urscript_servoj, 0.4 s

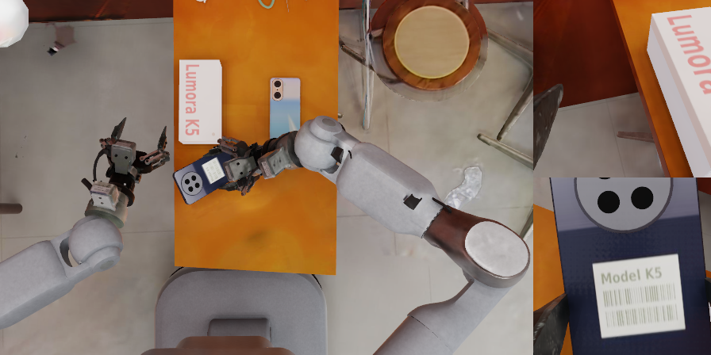R joints 21 43 -73 95 38 6 -46, 419 29 88, -13 75 -65, 88 38 27, 78. L joints 12 -24 46 -127 -81 11 -48, 521 171 137, 85 -19 -49, -22 -98 0, 88. Camera 338 -90 1254, 6 0 -100, -1 -100 0
servoj([0.3605, 0.7544, -1.2660, 1.6511, 0.6583, 0.1070, -0.7946]) # right
rq_move(30) # right
servoj([0.2055, -0.4165, 0.8030, -2.2250, -1.4207, 0.1878, -0.8407]) # left
rq_move(1) # left

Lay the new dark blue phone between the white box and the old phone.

servoj([0.2685, 0.6407, -1.2409, 1.7257, 0.7792, 0.0520, -0.5947]) # right
rq_move(149) # right
